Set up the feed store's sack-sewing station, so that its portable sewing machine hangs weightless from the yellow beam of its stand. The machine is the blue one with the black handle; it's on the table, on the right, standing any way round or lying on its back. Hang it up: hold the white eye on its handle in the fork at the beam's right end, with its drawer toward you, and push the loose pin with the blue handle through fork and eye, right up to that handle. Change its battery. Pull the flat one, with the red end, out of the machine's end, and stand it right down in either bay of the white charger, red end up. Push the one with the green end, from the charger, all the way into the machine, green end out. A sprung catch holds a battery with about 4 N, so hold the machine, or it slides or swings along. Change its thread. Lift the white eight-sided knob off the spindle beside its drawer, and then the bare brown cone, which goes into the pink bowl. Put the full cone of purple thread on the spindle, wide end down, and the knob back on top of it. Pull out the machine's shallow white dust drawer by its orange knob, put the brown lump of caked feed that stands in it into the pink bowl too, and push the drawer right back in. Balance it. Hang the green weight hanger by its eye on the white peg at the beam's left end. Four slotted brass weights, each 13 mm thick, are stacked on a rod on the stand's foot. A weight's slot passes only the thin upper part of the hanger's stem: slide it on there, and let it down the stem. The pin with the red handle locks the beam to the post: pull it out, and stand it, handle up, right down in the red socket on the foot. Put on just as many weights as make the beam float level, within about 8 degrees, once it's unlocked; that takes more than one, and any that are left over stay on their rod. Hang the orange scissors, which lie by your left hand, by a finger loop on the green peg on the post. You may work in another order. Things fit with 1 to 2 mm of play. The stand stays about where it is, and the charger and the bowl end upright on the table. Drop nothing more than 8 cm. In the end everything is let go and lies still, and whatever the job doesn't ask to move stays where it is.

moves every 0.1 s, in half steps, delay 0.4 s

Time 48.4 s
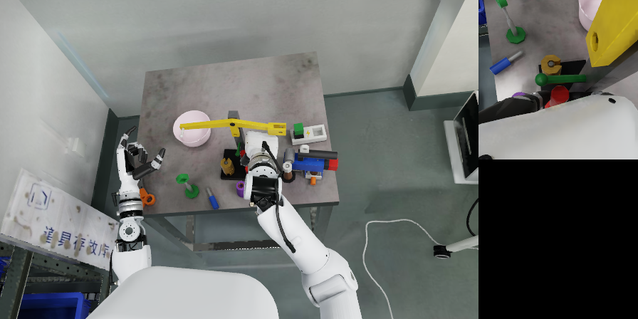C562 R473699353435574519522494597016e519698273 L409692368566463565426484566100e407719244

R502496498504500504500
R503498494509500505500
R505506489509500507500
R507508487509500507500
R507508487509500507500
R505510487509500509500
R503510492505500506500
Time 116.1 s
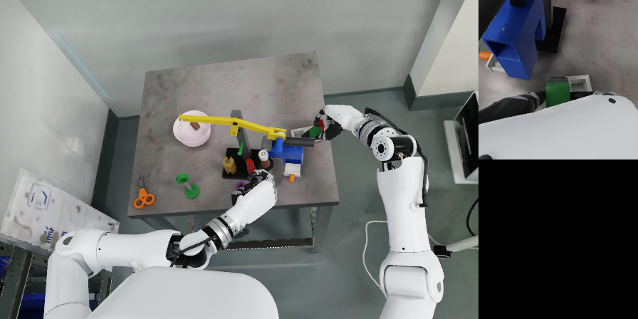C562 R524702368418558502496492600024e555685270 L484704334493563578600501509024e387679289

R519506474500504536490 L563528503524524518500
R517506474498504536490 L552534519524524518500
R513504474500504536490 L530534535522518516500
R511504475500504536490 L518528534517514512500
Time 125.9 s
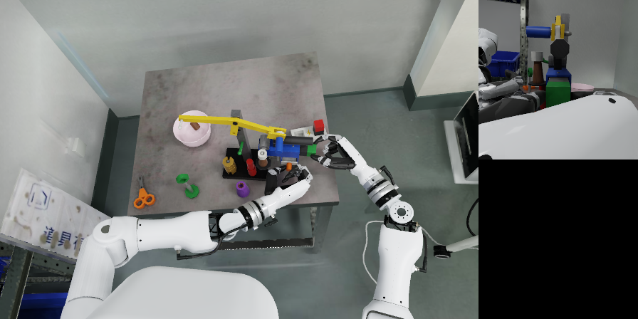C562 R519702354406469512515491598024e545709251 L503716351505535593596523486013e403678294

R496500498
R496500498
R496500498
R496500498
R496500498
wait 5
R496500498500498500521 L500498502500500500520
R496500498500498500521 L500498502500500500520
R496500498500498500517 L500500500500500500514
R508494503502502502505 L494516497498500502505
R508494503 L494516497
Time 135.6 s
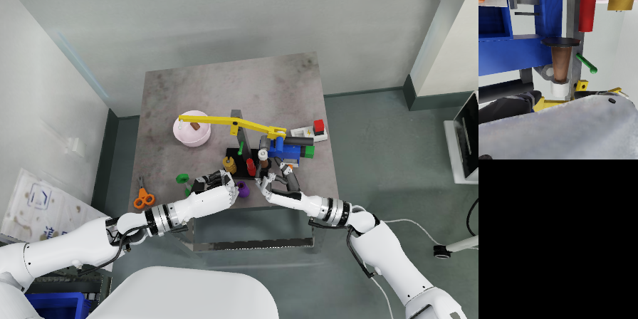C562 R492693343462494592408501462036e565694253 L462696338522548585596506472027e357660274

hold
R497500508
R494498515498500500500
R494496517496500500500
R495496511
R497496508
R497498510
R495496513498500498500
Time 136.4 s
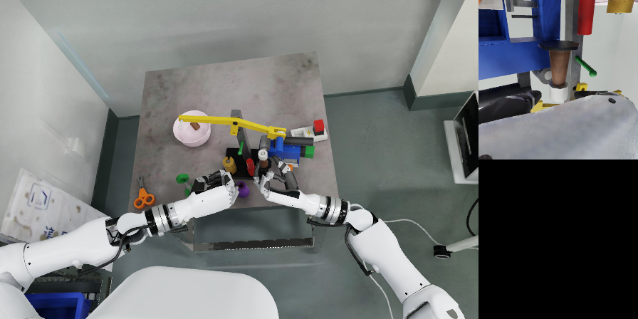C562 R491693345461496592408501461036e564694254 L462696338522548585596506472027e357660274

R495496513
R497494510e490508503
R498498504498500500462e490510499
R496506498496500502462
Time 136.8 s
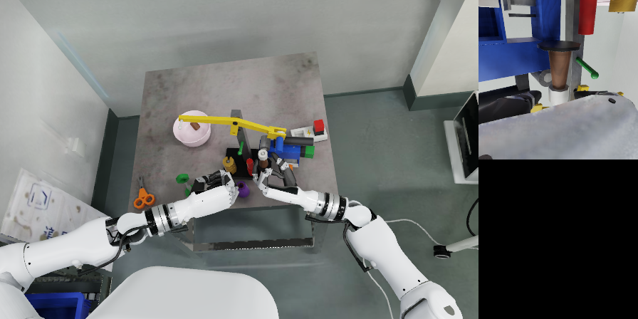C562 R490693347461497592408501461036e563694255 L462696338522548585596506472027e357660274

R500504498498500502483
R500504498500500500483
R500504498500500500483
R500504498
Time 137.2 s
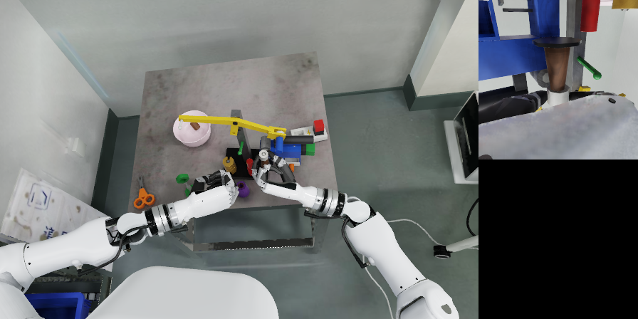C562 R490691349461498592408501461022e562694256 L462696338522548585596506472027e357660274

hold
hold
hold
hold
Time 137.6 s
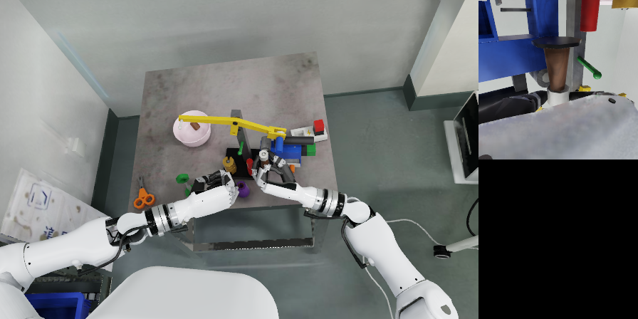C562 R490691348462497592408500462022e562695256 L462696338522548585596506472027e357660274

hold
R498490500
R498478500500500504490
R500468500
R502462502
R504470504
R504478504
R504486504
R504486504
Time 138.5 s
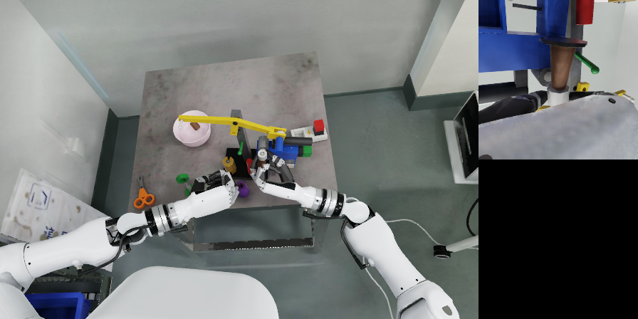C562 R489689348461498592408499461022e562694256 L462696338522548585596506472027e357660274

R504490504
R502494502
hold
hold
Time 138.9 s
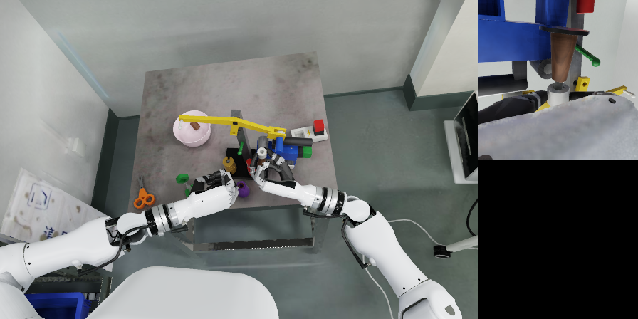C562 R489687348461497592408499461022e563694256 L462696338522548585596506472027e357660274

hold
hold
hold
hold
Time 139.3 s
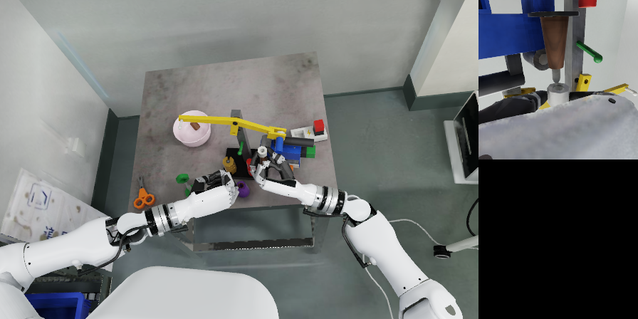C562 R489686348461497592408499461022e563693256 L462696338522548585596506472027e357660274

hold
hold
hold
hold
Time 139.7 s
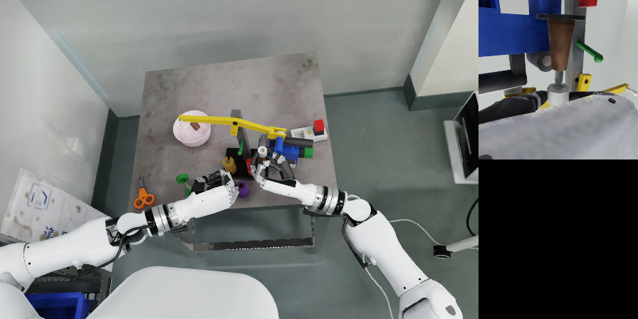C562 R490686348462497592408499462022e563693256 L462696338522548585596506472027e357660274

hold
hold
hold
hold
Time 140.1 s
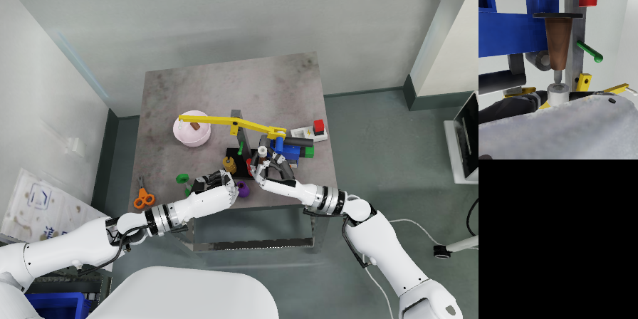C562 R490686348462497592408499461022e563693256 L462696338522548585596506472027e357660274

hold
hold
hold
hold
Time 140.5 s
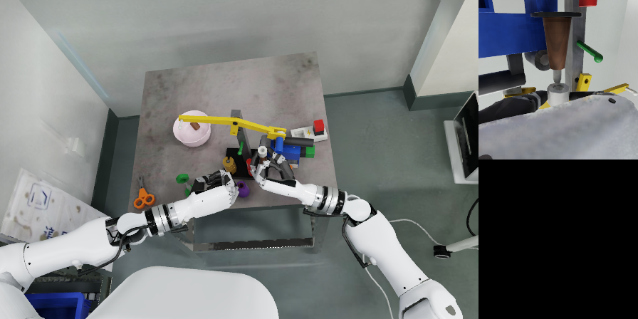C562 R490686348462497592408499461022e563693256 L462696338522548585596506472027e357660274

hold
hold
hold
hold
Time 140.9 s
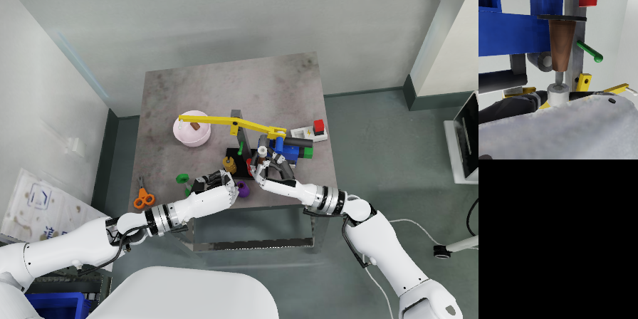C562 R490686348462497592408499461022e563693256 L462696338522548585596506472027e357660274

hold
hold
hold
hold
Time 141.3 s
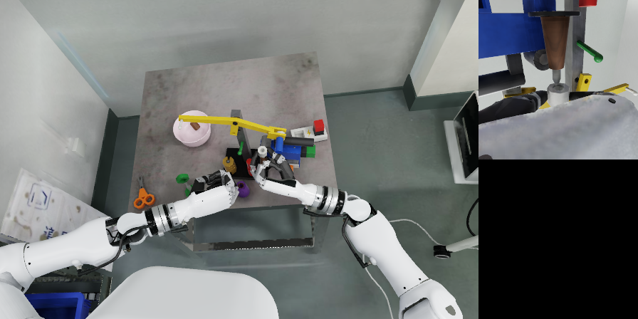C562 R490686348462497592408499461022e563693256 L462696338522548585596506472027e357660274

hold
hold
hold
hold
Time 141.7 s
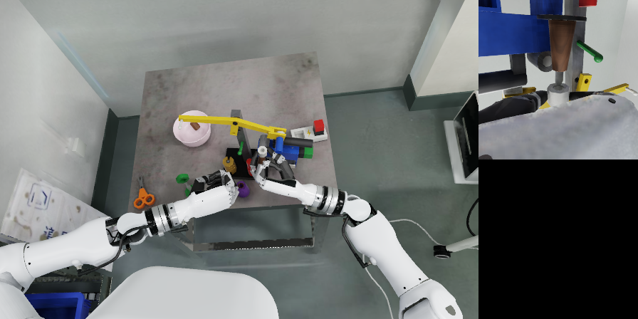C562 R490686348462497592408499461022e563693256 L462696338522548585596506472027e357660274

hold
R510502477
R519502456
R523512455
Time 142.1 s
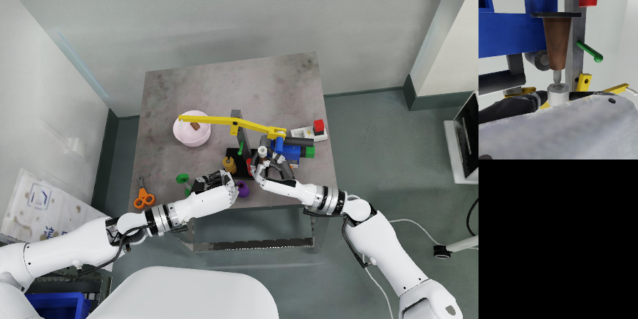C562 R490686348462497592408499461022e564693255 L462696338522548585596506472027e357660274

R522514463
R535510470 L517498504
R550506475 L535494506500502498500
R562506475 L557488508
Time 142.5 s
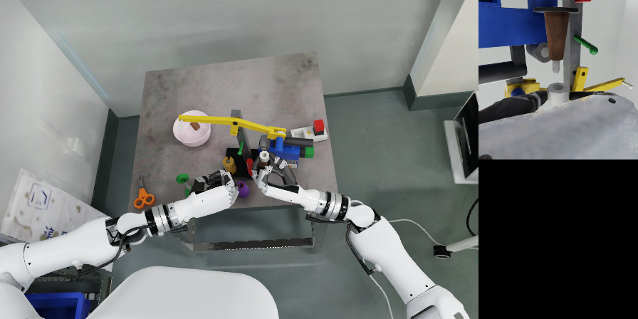C562 R491685343461496592408499461022e567693252 L462696338522548585596506472027e358660275

R564506473 L568486511500504498500
R552506476 L559486506
R536506482 L549490509
R523506486 L543494509
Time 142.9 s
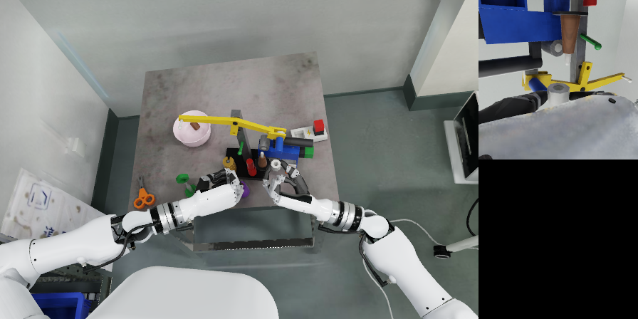C562 R500685337461496592408498461022e573691245 L467695339522549585596505472027e361661278

R517506488e502506484 L539494510500502498500
R513504491e501508486 L531494507
R507512489 L525496505
R503508494 L516498502
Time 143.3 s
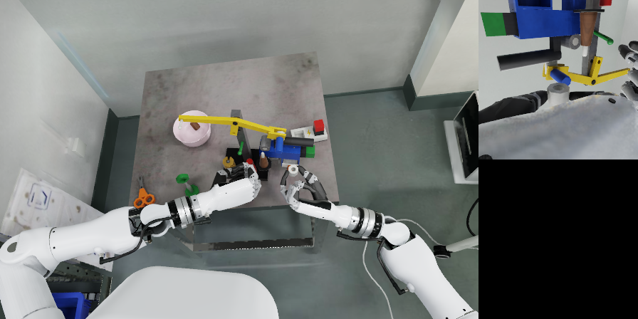C562 R508686334462496592408499462022e577688241 L478693341524548584595505470027e369663284

R502504498 L511502507
L507502509
L509502509500502500500
L509504509e508512501
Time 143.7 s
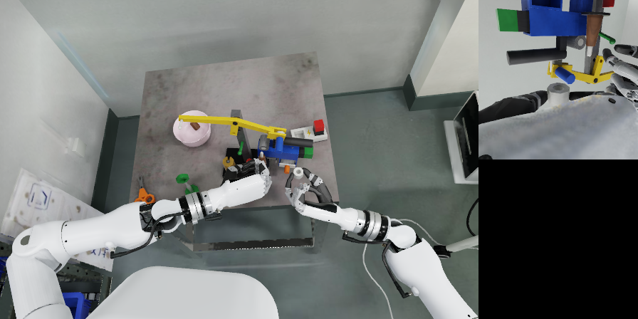C562 R510686332462497592408499462022e577689239 L483692342525548584595504469027e373663287

L509504509e508512501
Re493512495 L509506507
Re493512495 L506504503
R496508496
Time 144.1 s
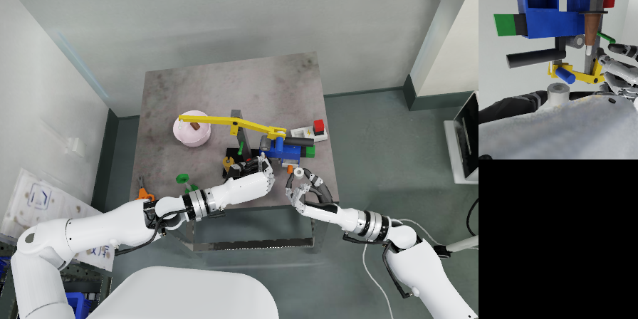C562 R510686332462497592408499462022e577689239 L485693344525548584595504469027e375664288

hold
R504496502
R502496502
hold
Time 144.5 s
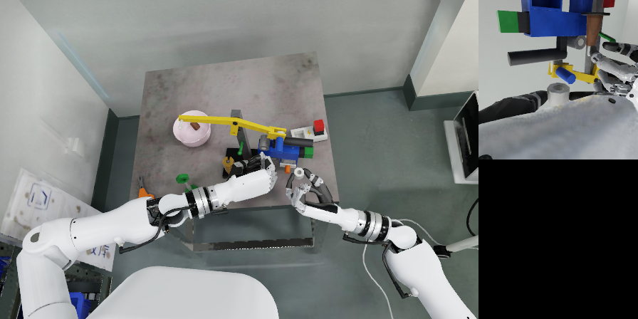C562 R510687332461497592408499461022e577690238 L486693345526548584595504469027e376665289

hold
hold
hold
hold
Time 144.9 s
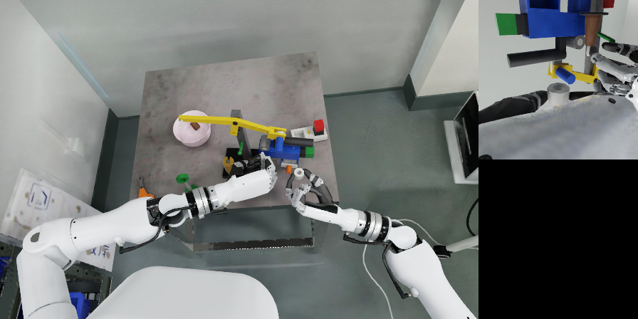C562 R510686332462497592408499462022e577690238 L486693345526548584595504469027e376665289

hold
hold
hold
hold
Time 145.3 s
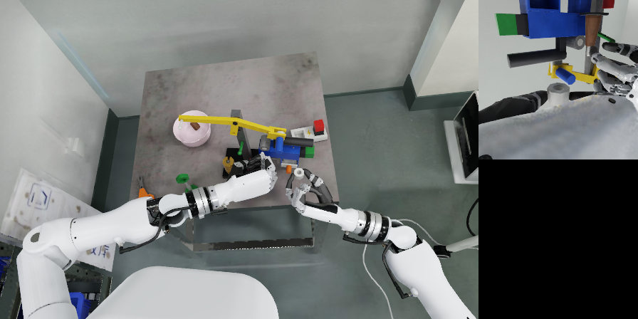C562 R510686332462497592408499462022e577690238 L486693345526548584595504469027e376665289

hold
hold
hold
hold
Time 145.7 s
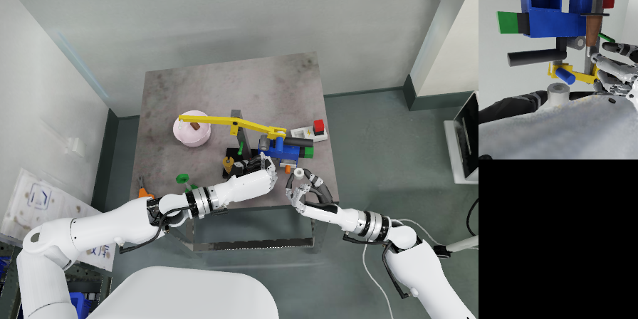C562 R510686332462497592408499462022e577690238 L486693345526548584595504469027e376665289

hold
hold
hold
hold
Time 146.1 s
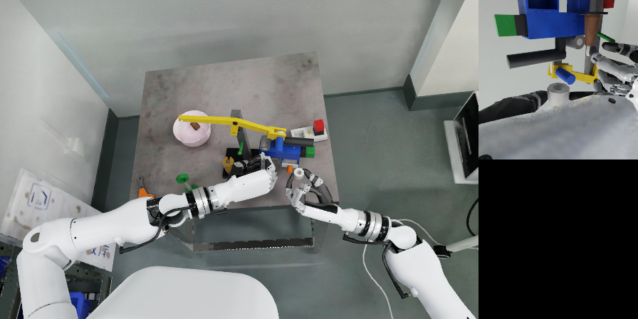C562 R510686332462497592408499462022e577690238 L486693345526548584595504469027e376665289

hold
hold
hold
hold
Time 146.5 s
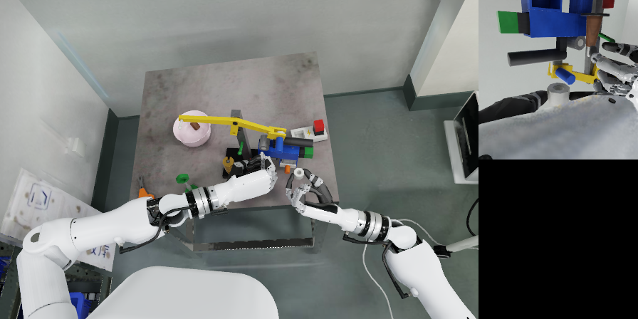C562 R510686332462497592408499462022e577690238 L486693345526548584595504469027e376665289

hold
hold
hold
hold
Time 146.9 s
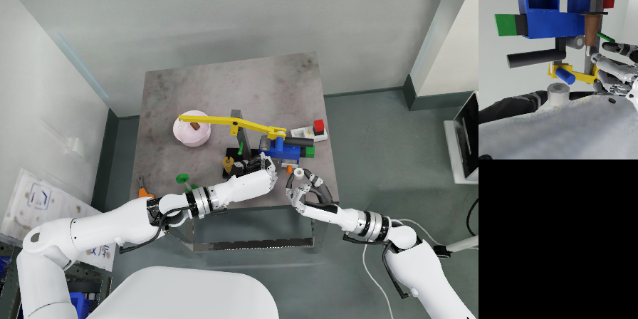C562 R510686332462497592408499462022e577690238 L486693345526548584595504469027e376665289

hold
hold
hold
hold
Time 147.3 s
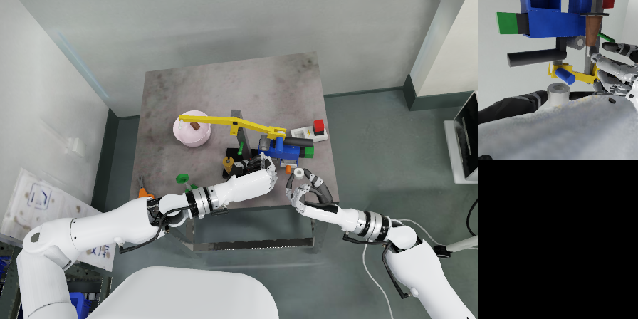C562 R510686332462497592408499462022e577690238 L486693345526548584595504469027e376665289

hold
hold
hold
hold
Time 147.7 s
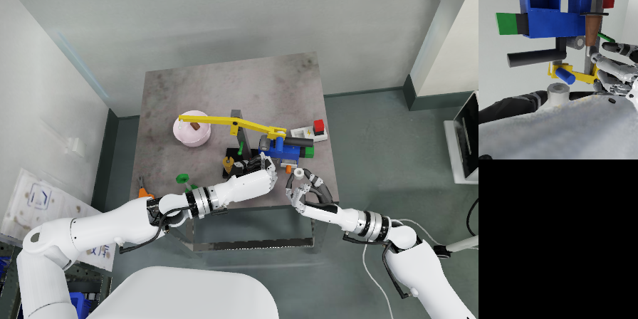C562 R510686332462497592408499462022e577690238 L486693345526548584595504469027e376665289

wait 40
L501502508
L503506514496500502500
L504506516
L503500510
L503500508498500502500
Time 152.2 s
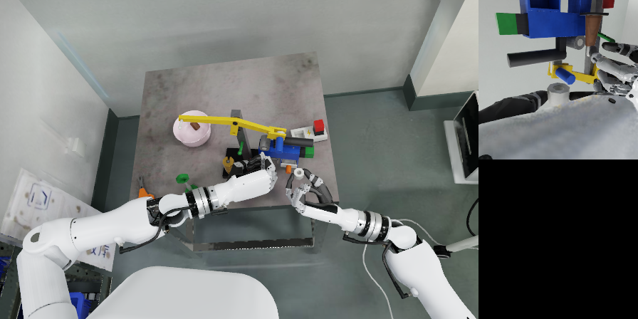C562 R510686332462497592408499462022e577690238 L486693345526548584595504469028e376665289

L505502512496502502500
L505502513496502502500
L501502512
L503498506498500500470
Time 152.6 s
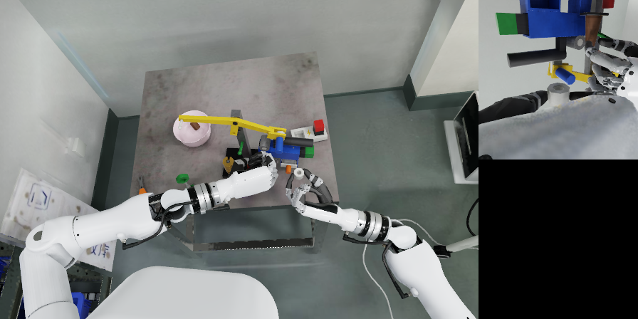C562 R510686332462497592408499462022e577690238 L486695348525551583595505469028e378665290

L500498502498500500470
L500496500500500500488
L500498502500500500488
L500498502500500500488
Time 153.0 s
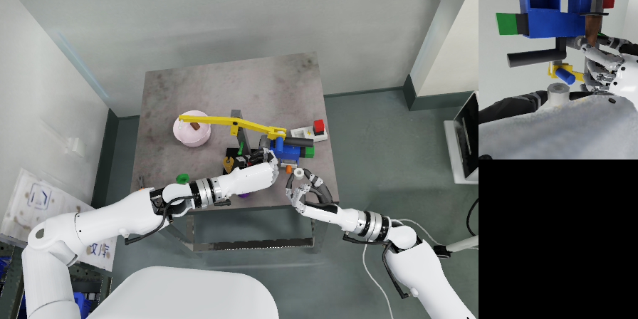C562 R510686332462497592408499462022e577690238 L487696350525553581595505468016e379664291

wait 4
L502484500
L502466500500500504490
L502454500
L502450502
L502452502
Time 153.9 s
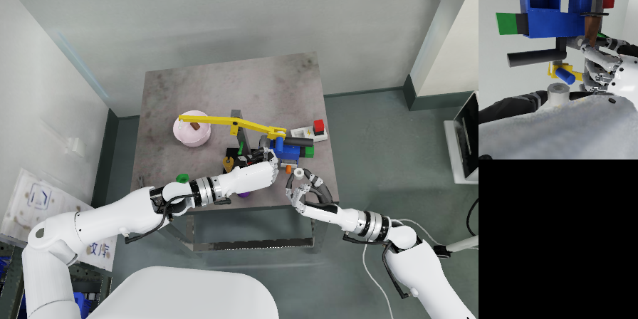C562 R510686332462497592408499462022e577690238 L487695350525553581594505468016e379663291

L502452502
L500454502
L500456500
L498472500
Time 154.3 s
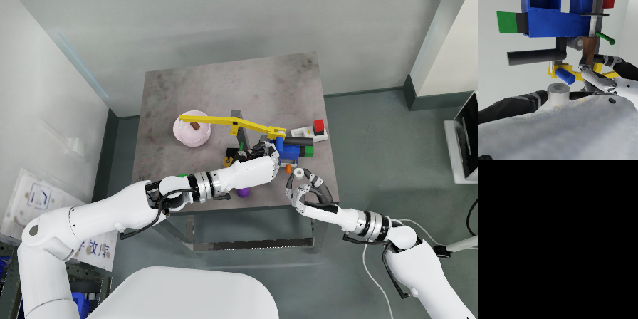C562 R510686332462497592408499462022e577690238 L488686350524554581594507467016e380659292

L498490502
hold
hold
hold
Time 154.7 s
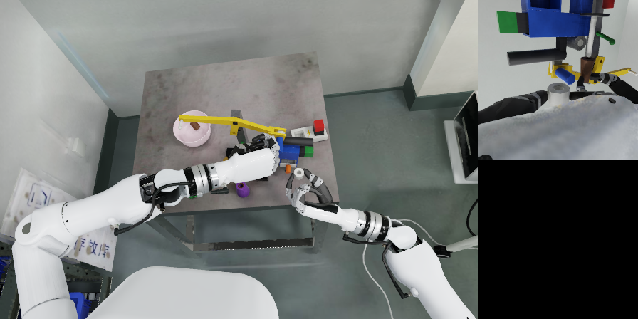C562 R510686332462497592408499462022e577690238 L489678349524553581594507467016e380655293

hold
hold
hold
hold
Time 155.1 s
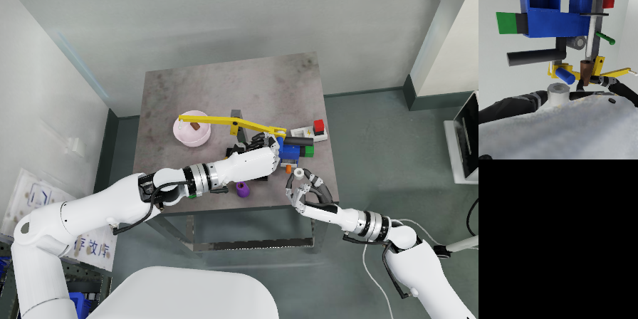C562 R510686332462497592408499462022e577690238 L489678349524553581594507467016e380655293

hold
hold
hold
hold
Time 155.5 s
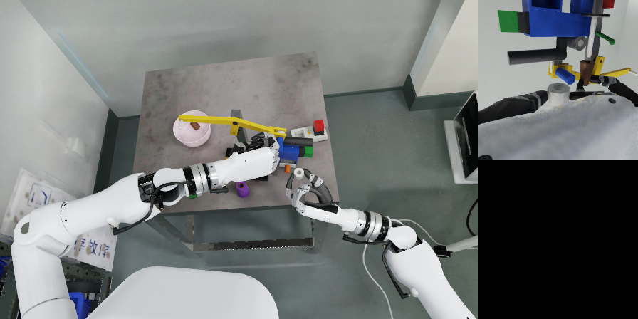C562 R510686332462497592408499462022e577690238 L488678350524553581594507468016e380655293

hold
hold
hold
hold
hold
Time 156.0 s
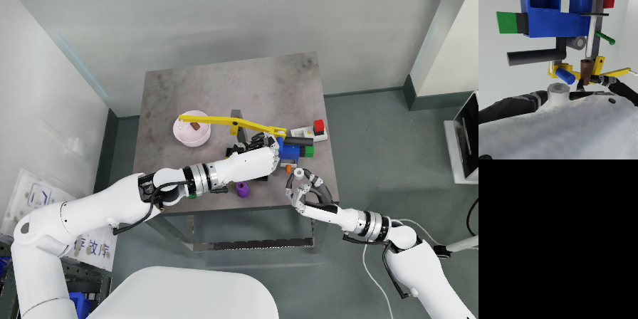C562 R510686332462497592408499462022e577690238 L488678350524553581594507468016e380655293

hold
hold
hold
hold
hold
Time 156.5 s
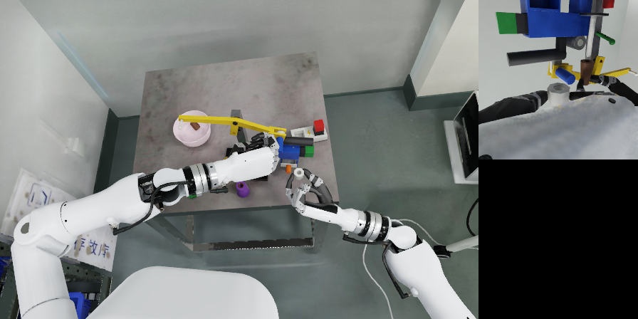C562 R510686332462497592408499462022e577690238 L488678350524553581594507468016e380655293

hold
hold
hold
hold
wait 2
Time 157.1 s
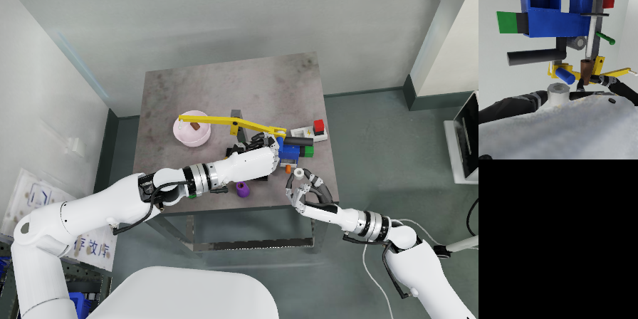C562 R510686332462497592408499462022e577690238 L488678350524553581594507468016e379655293

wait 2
L490488497496494498490
L479476496491488495490
L459476492489486493490
L439486490489484493490
L441496492489486495490
L441500492489486493490
L435502491489484493490
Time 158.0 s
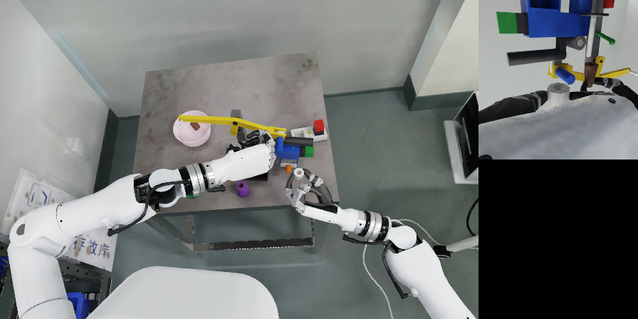C562 R510686332462497592408499462022e577690238 L484675349520557580597503474016e376654291

L427506492487484493490
L427508494487484493490
L427508496487482493490
L427510496487482493490
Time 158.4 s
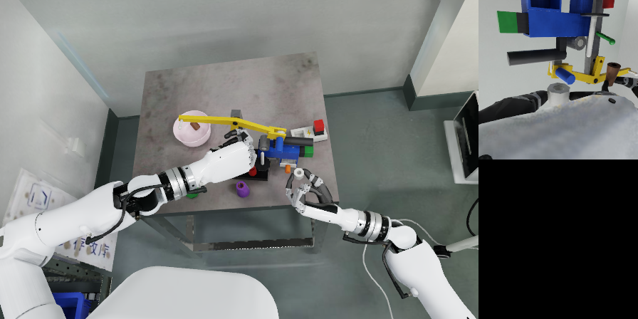C562 R510686332462497592408499462022e577690238 L471675348513562577599497486016e368654285

L428510500487482493490
L428512504485482494490
L432512505485482492490e470504461
L433514509485480492490e474508465
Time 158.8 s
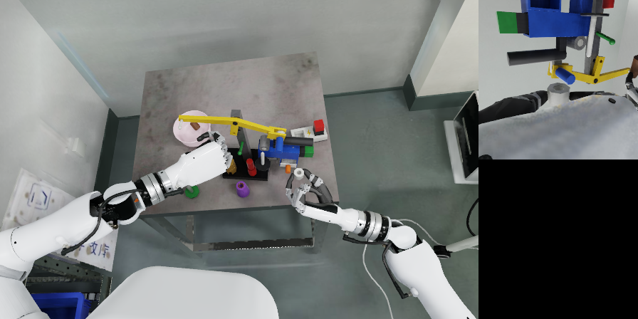C562 R510686332462497592408499462022e577690238 L458677348508568573600492497016e360653278

L431522513483478492490
L443518514487482493490
L446516524487480493490
L445520532483478490490
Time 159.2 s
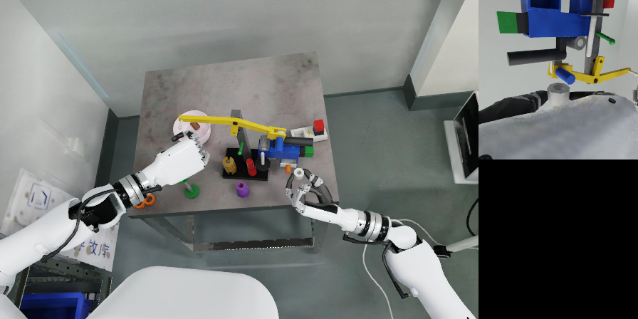C562 R510686332462497592408499462022e577690238 L444679349503575566598487511016e353652271

L461516526487484493490
L472518535487482493490
L475524549483478490490
L486516540489484491490
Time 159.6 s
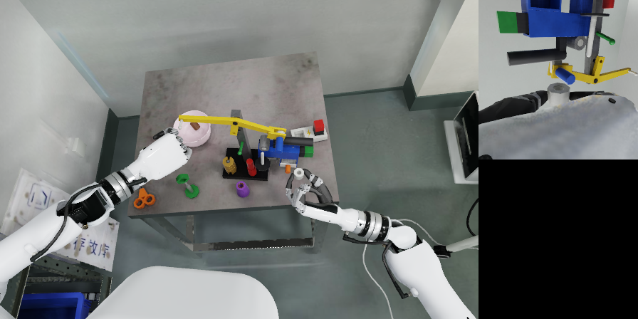C562 R510686332462497592408499462022e577690238 L432683353498582558595484527016e351653267

L500516542489486493490
L506524556487484491490
L510522555487484493490
L518524552487486493490
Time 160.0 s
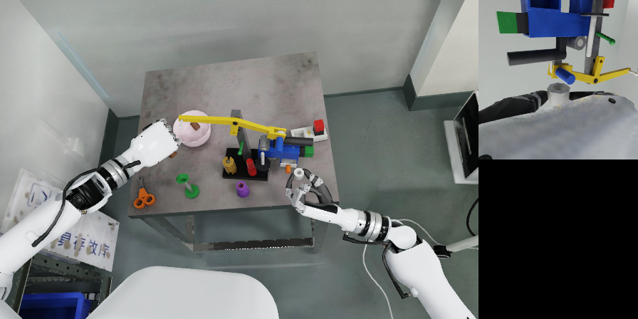C562 R510686332462497592408499462022e577690238 L424688362494588548588482543016e354655270

L526524560489486491490
L531528563489486493490
L534526555489488493490
L535520545491492495490
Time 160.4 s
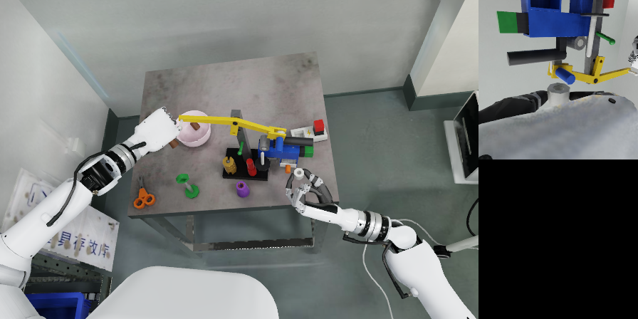C562 R510686332462497592408499462022e577690238 L424693373493592539581483555016e361658278

L532516535494494497490
L527512527496496496490e541514522
L522510520496496496490e532514517
L515508510
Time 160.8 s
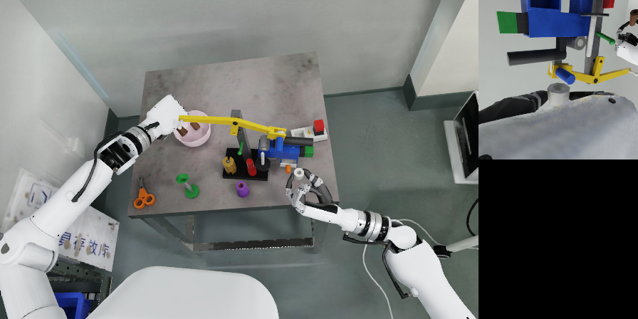C562 R510686332462497592408499462021e577690238 L427699383493595532575484564016e370660286

L515508508498500498490
L511508509498498498490
L515506508
L513506509498498498490
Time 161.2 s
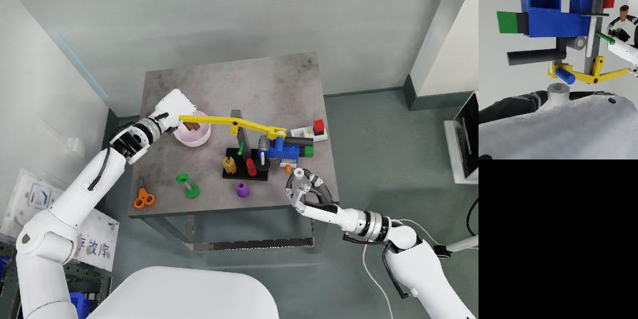C562 R510686332462497592408499462021e577690238 L431702389494596528572485568016e378662290

L513506511498498496490
L513506509
L513502505
L510500501
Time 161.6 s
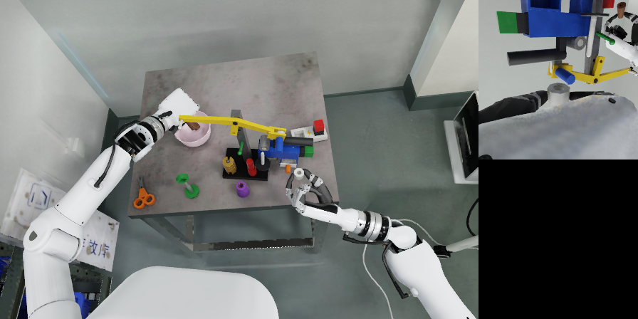C562 R510686332462497592408499462021e577690238 L432704390494596527571485569016e380663291

L508498499
L508498499
L508498499
L506498499
